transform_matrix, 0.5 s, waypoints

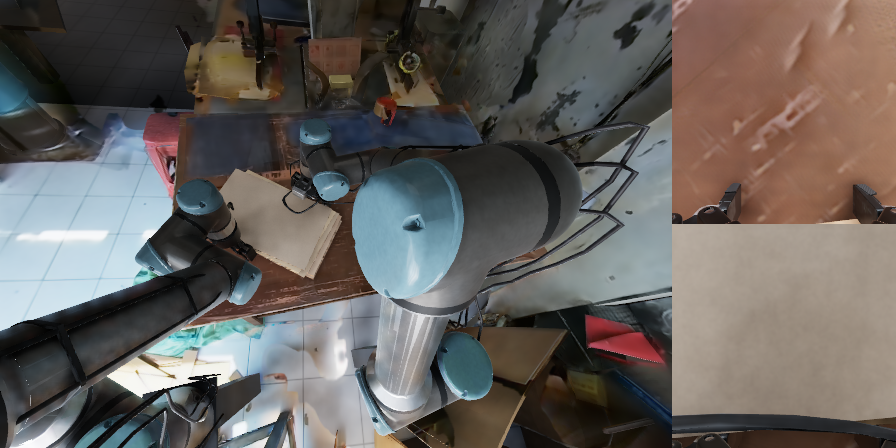R 539 -97 5, -1 1 -100, 66 75 0, 87. L 402 157 2, 1 -1 -100, 66 75 0, 88. Camera 81 -1 757, 43 -19 -89, -21 -97 10
right matrix: -0.754 0.657 -0.013 0.539 0.657 0.754 0.012 -0.097 0.017 0.000 -1.000 0.005; gripper: 0.087
left matrix: -0.751 0.660 0.011 0.402 0.660 0.751 -0.006 0.157 -0.012 0.003 -1.000 0.002; gripper: 0.088

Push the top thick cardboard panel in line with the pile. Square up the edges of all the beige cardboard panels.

right matrix: -0.735 0.678 -0.011 0.532 0.678 0.735 0.012 -0.100 0.016 0.001 -1.000 0.004; gripper: 0.088
left matrix: -0.741 0.671 0.017 0.406 0.671 0.741 -0.016 0.154 -0.024 0.000 -1.000 0.004
